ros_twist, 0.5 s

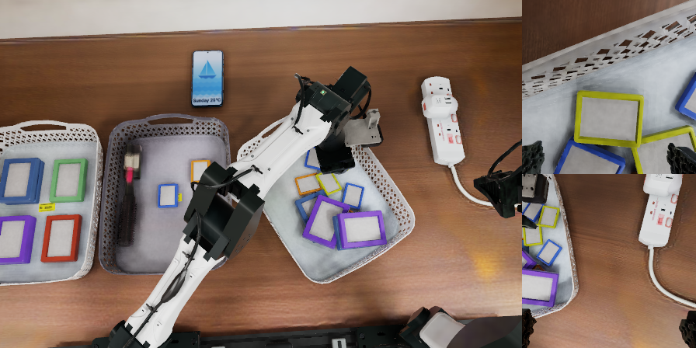R 241 -373 261, 53 23 -82, 25 -96 -11, 88. L 386 -145 53, 5 -29 -96, -99 -11 -2, 74. Camera 16 28 905, 36 -1 -93, -4 -100 -1

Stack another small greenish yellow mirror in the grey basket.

right_twist: {linear: {x: 0.000, y: 0.000, z: 0.000}, angular: {x: 0.00, y: 0.00, z: 0.00}}
right_gripper: {position: 0.088}
left_twist: {linear: {x: -0.003, y: -0.007, z: -0.060}, angular: {x: 0.03, y: 0.04, z: -0.02}}
left_gripper: {position: 0.073}
